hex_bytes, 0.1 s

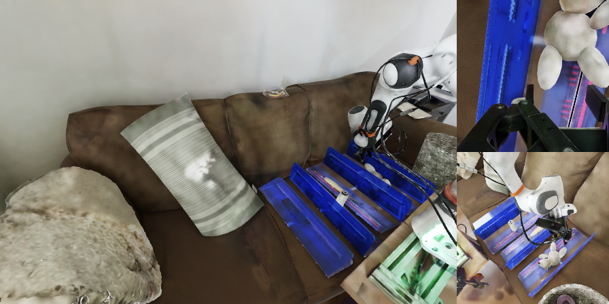R 812 723 975, 51 86 1, -72 44 -54, 59. Camera 883, 3 59 81, 100 -5 0

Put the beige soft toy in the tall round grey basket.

80180680A800800800532
